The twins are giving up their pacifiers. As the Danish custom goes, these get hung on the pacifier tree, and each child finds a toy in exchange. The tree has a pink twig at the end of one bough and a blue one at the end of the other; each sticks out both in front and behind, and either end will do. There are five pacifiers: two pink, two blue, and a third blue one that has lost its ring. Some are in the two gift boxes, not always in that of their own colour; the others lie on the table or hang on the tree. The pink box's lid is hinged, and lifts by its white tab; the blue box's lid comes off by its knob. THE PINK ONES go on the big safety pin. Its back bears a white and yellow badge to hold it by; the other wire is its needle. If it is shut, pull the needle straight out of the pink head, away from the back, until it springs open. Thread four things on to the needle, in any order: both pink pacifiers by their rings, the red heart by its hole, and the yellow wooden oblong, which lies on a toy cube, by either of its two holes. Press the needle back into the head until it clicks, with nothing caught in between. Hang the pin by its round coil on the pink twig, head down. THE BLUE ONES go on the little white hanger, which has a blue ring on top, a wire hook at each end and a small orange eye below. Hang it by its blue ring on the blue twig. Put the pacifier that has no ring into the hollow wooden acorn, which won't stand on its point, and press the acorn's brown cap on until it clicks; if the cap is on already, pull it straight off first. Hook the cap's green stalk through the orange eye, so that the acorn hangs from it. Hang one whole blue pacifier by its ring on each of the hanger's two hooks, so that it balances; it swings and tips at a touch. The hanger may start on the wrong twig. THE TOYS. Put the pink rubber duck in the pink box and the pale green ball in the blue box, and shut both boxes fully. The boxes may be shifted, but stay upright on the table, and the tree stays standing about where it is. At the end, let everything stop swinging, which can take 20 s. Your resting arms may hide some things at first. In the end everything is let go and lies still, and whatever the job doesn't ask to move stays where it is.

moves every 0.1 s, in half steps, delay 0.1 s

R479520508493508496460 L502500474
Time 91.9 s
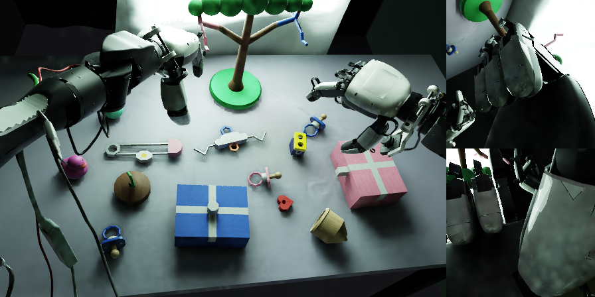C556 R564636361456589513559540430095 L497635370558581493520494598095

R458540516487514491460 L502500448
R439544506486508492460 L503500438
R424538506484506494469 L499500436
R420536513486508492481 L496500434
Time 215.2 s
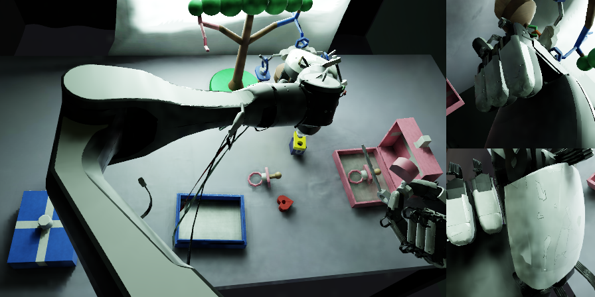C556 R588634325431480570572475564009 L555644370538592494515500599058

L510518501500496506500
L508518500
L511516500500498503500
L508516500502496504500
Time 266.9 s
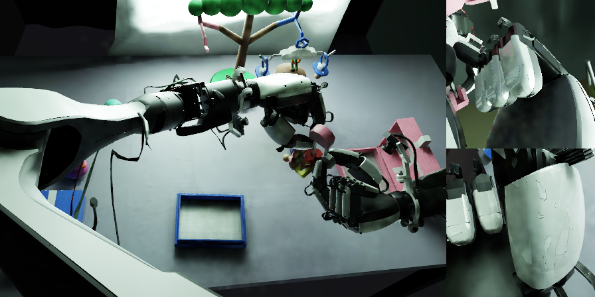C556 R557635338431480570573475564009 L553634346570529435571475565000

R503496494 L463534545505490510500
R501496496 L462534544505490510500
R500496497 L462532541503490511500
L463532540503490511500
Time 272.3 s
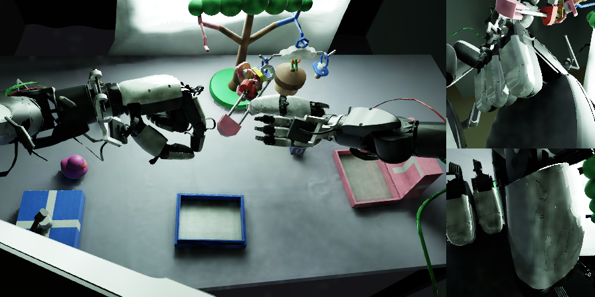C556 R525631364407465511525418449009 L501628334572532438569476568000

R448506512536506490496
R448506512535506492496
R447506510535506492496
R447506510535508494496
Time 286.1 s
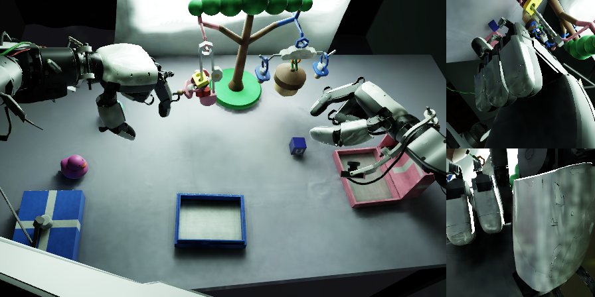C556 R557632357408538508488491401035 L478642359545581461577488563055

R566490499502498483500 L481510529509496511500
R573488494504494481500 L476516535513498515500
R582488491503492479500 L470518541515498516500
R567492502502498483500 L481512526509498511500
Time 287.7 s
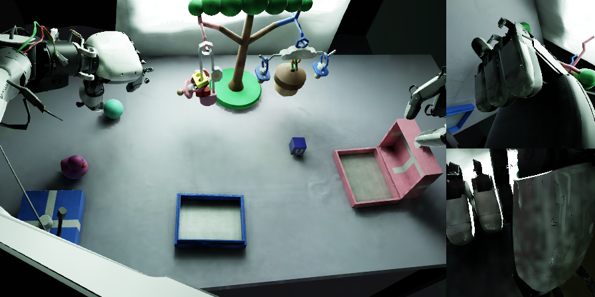C556 R602628355434574492511498401035 L460653382509599493578497563055

R541494511504500490500 L492512514503498506500
R531502507503498491500 L493518510504498504500
R526508505503496491500 L493522510504498504500
R527510503503496491500 L492526506500500506500
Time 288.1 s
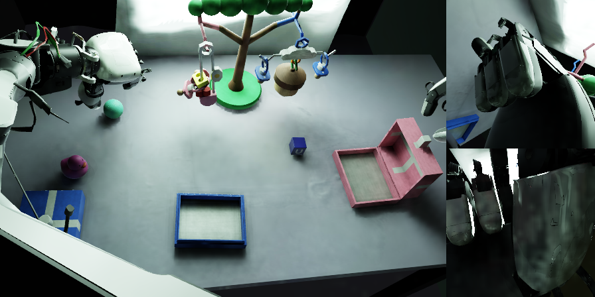C556 R610627357439579492512500401035 L458655386505600498577498564055

R523510502501496493500 L495522509502500504500
R518512501498496493500 L496518507502500504500
R517510502500498494500 L496516504502500504500
R516506504501498496500 L497514506
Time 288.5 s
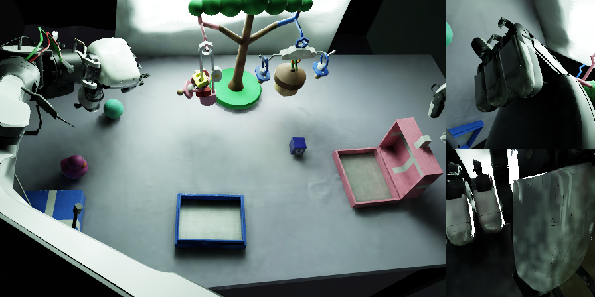C556 R614629358443581492515500401035 L456659387502600499577500564055

R516508501500498494500 L495516506503500503500
R513508501 L495512506
R507506501 L499508501
R503504500
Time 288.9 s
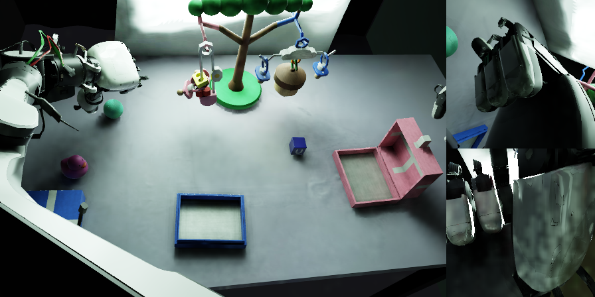C556 R616630358445583492515500401034 L455661388500600500577500564055

hold
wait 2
L500522500
L501544499
L501552496
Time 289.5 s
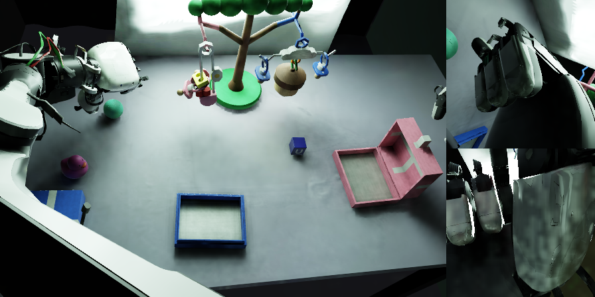C556 R616630358445583491515500401034 L455663388500600501576499564055

L507548496
L507528498497500500460
L503512500499500501460
L501502501500500500460
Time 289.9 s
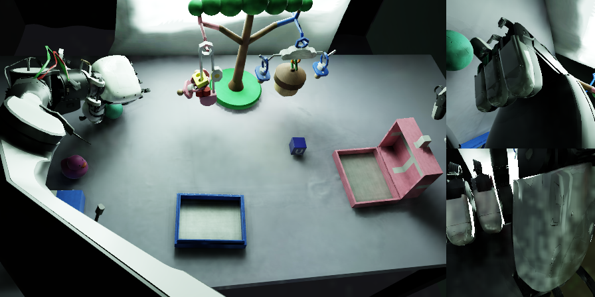C556 R616630358445583491515500401034 L456670388500600500577500564039

L499500501500498500473
L496500502500498500473
L497500500500500500473
L505470494
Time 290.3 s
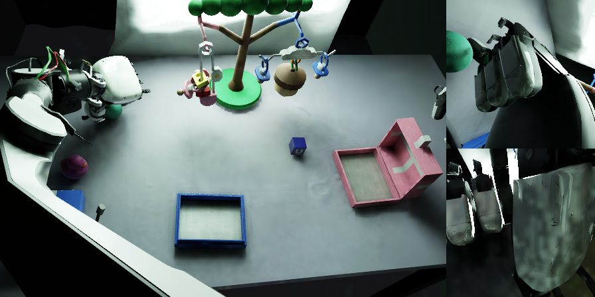C556 R616630358445583491515500401034 L455670388500600500577500564032

L512440487
L529436469
L532446456
L536462443
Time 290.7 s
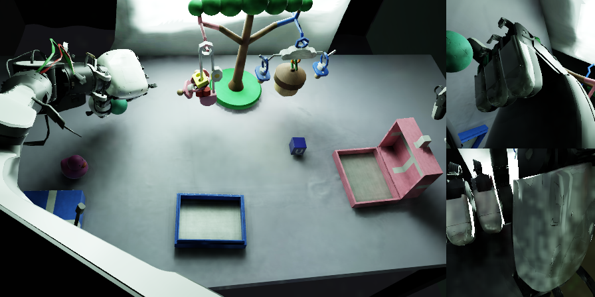C556 R616630358445583491515500401034 L460663384500600500577500564032

L543476439
L549484439
L550492437
L550494434
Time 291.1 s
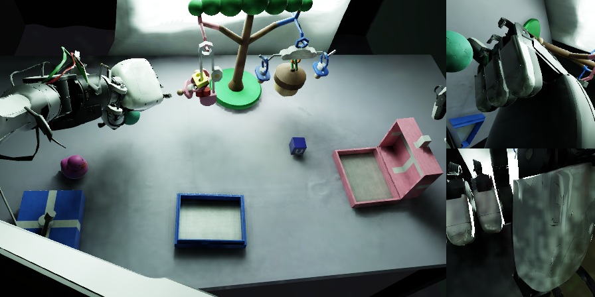C556 R616630358445583491515500401034 L469659374500600501577499564032

L548496433
L550498434
L550498434
L551498433
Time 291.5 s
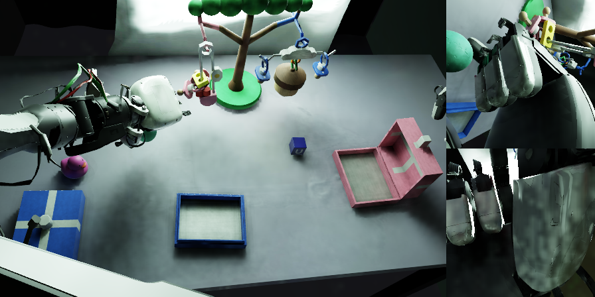C556 R616630358445583491515500401034 L478658363500600501577499564032

L551498433
L553498432
L554500433
L554500433
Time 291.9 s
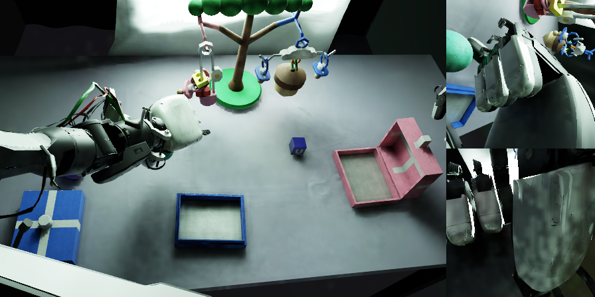C556 R616630358445583491515500401034 L488657352500600502576499565032

L557500433
L557498433
L557498433
L557504433
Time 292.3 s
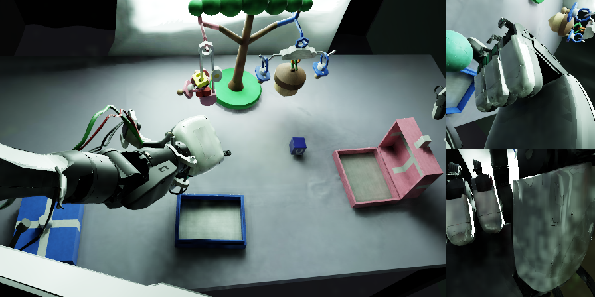C556 R616630358445583491515500401034 L497657341499600501576500565032

L560508433
L559510437
L545508454497502494490
L533520468
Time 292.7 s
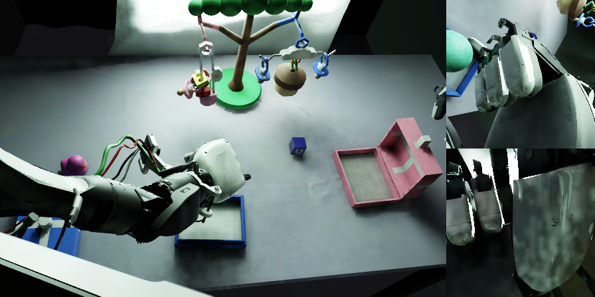C556 R616630358445583491515500401034 L505658331499600501576500565032

L523528478
L522532477
L522528479
L516522485
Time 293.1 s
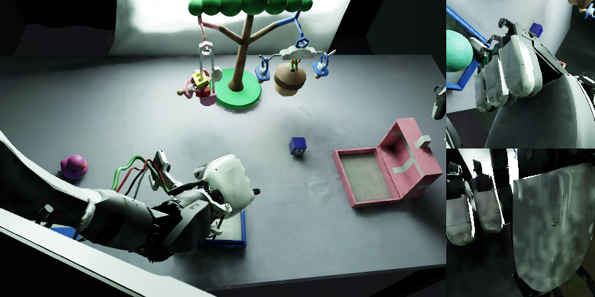C556 R616630358445583491515500401034 L509662327500600501576500565032

L511518491
L507518496
L501518499
L501518499
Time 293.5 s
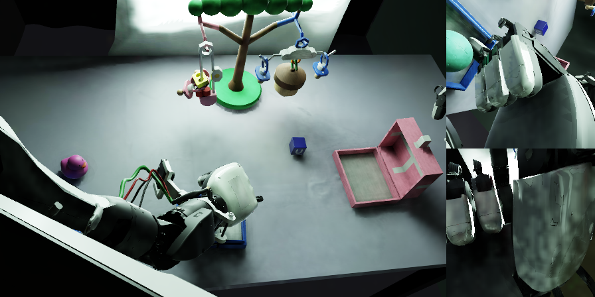C556 R616630358445583491515500401034 L511666325500600501576500565032

L501518499
L501514499
L501508499
L500504500
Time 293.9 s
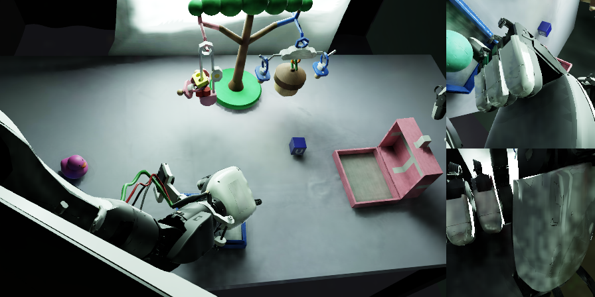C556 R616630358445583491515500401034 L511669325500600500576500565032

hold
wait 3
L500500500500500500527
L501500499500500500527
L500500500500500500520
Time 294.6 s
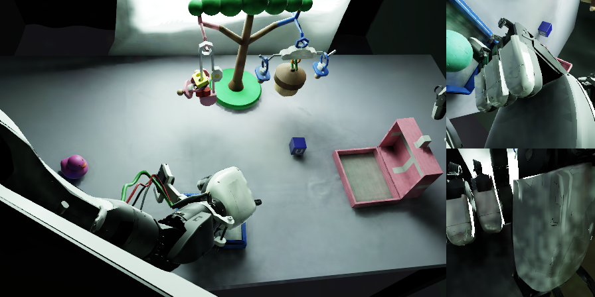C556 R616630358445583491515500401034 L511669325500600500576500565036

L500500500500500500512
L500500500499500501508
L500500500499500501506
L501500499500502500505
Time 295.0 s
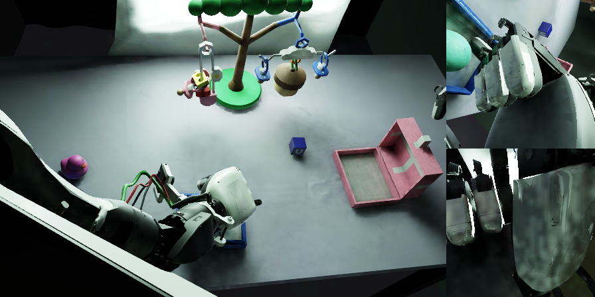C556 R616630358445583491515500401034 L511669325500600500576500565046

L501500501501502499505
hold
L497476500
L500450500
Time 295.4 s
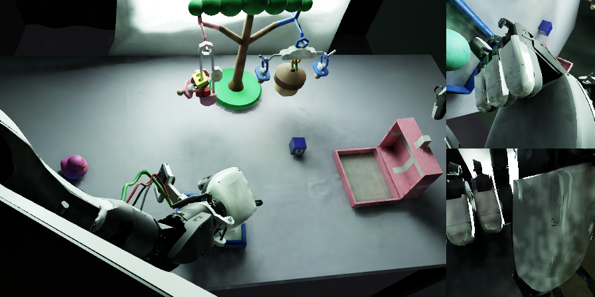C556 R616630358445583491515500401034 L511669325500600500576500564047

L499432501
L497428503
L465454500503488506491
L435476497503476508491
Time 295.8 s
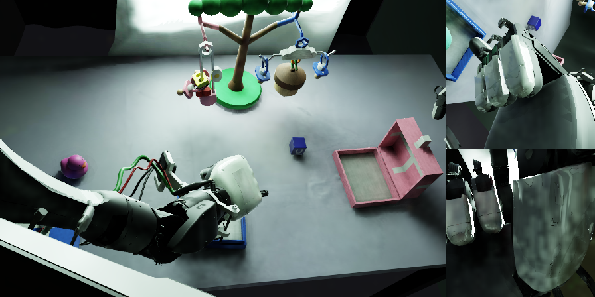C556 R616630358445583491515500401034 L511658325500600500576499565048

L433490493503478508500
L433490495504478507500
L430490493504476507500
L436492492503478508500
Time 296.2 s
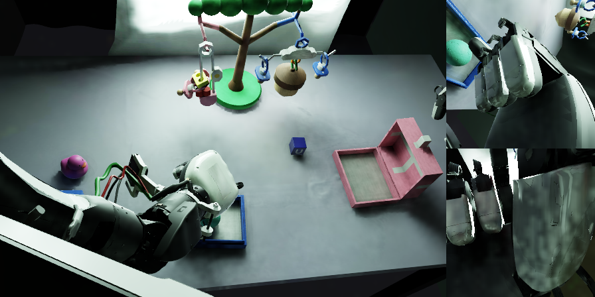C556 R616630358445583491515500401034 L498656324496600501564502577044

L435490494503478508500
L433490493504476507500
L438492494504478507500
L438492494504478507500
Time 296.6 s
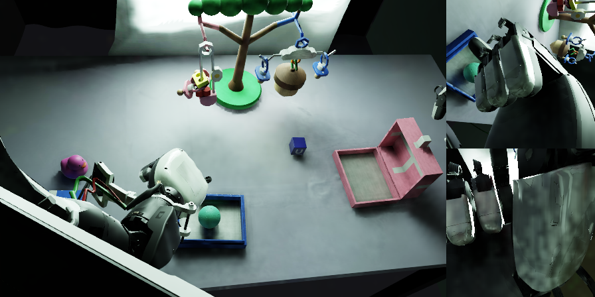C556 R616630358445583491515500401034 L485655322490600502550503587044

L432490494504476507500
L439492495503480506500
L438490497504480507500
L430490495503476508500
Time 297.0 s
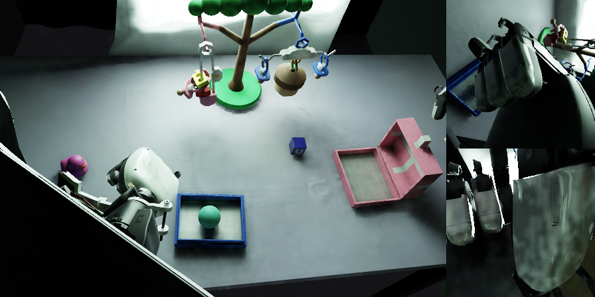C556 R616630358445583491515500401034 L473654320487599501535503594044

L438492497503478508500
L438490499504480507500
L433492495504478507500
L435492497503480508500
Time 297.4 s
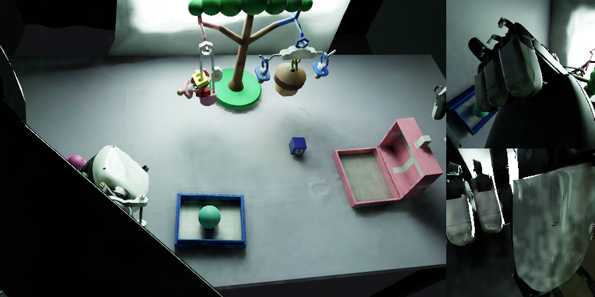C556 R616630358445583491515500401034 L461653319482598500519503598044

L441494499504482507500
L443496499504482507500
L445498498502482507500
L465500500502488504500
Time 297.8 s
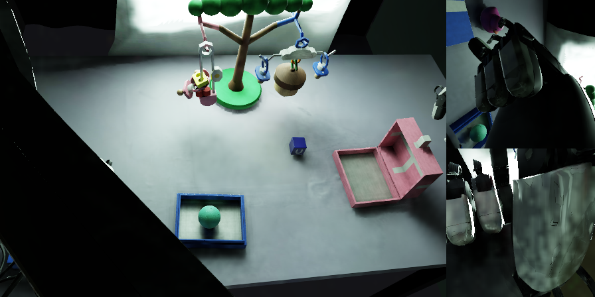C556 R616630358445583491515500401034 L448651318477597499503502600044

L476508499501494501500
L482516499501496501500
L483518498501496501500
L489516498500496500500
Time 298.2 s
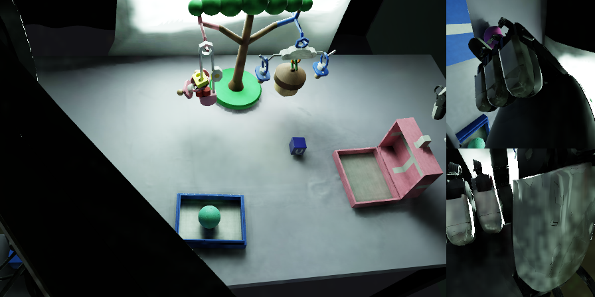C556 R616630358445583491515500401034 L442653318475597499497500600044

L490514499
L492514500500498500500
L490514499
L490514499500498500500
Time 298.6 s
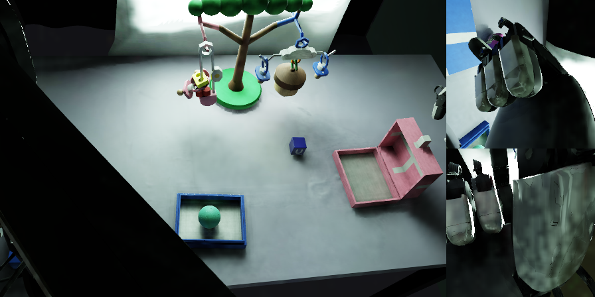C556 R616630358445583491515500401034 L440655317474597498494500600044

L494510500
L499504501
hold
hold
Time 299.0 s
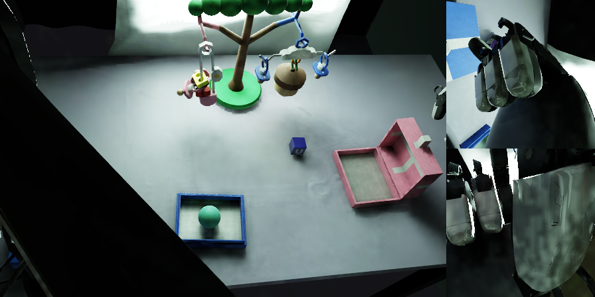C556 R616630358445583491515500401034 L439656317474596498493501600044

hold
L500522500
L499544501501500499500
L500552497
L503550494
L504530496499500499460
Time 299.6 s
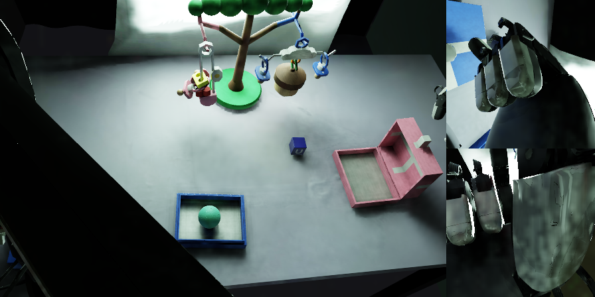C556 R616630358445583491515500401034 L438663318474597499493500600044

L503514497499500499460
L504506498500500497474
L501504499499500499486
L501504499499500499486
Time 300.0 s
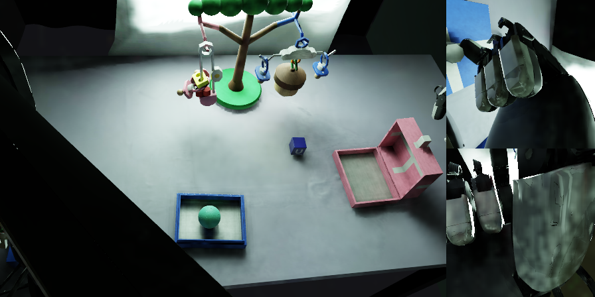C556 R616630358445583491515500401034 L438665318474596499493499600019

L504504498499500499486
L510476498
L518450498499504499490
L534440504500520500490
L540440513504534504490
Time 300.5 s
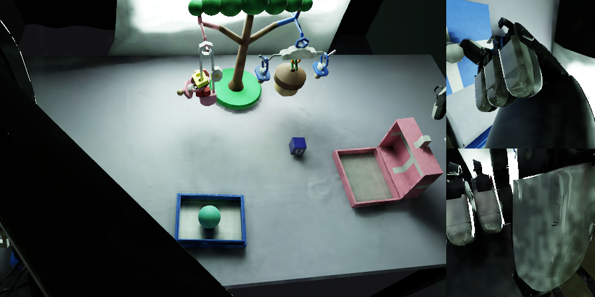C556 R616630358445583491515500401034 L442661317476597497497502600018

L546456507503536503490
L548468504501534501490
L551476507501536501490
L553482508503536503490
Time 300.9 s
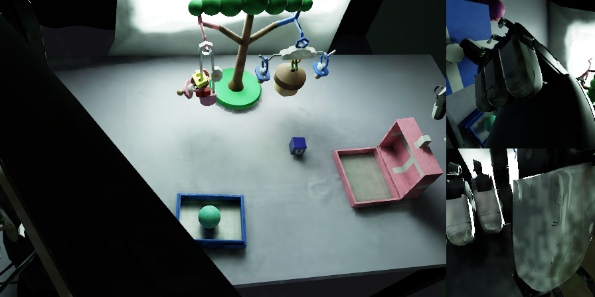C556 R616630358445583491515500401034 L453654318476597505524501597018

L553486508503536503490
L555488508501536501490
L555488508501534501490
L555488508501534501490
